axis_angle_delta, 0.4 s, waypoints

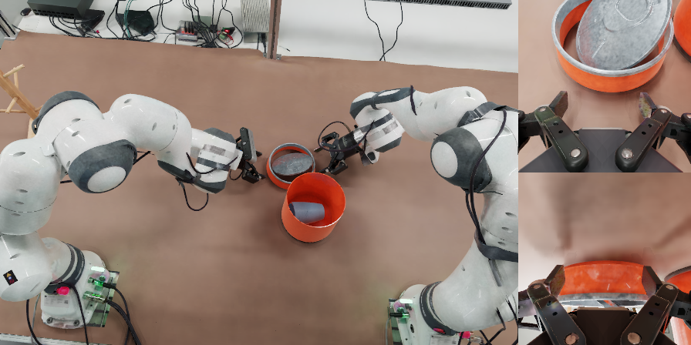R 473 -201 23, -17 69 -71, -97 -25 0, 84. L 430 -2 25, 18 -68 -71, -97 -25 0, 84. Camera -141 -20 1124, 45 2 -90, 10 -100 2

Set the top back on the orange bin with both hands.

right position: -0.2 0.0 0.0; rotation: -0.86 0.42 -0.28 0.3
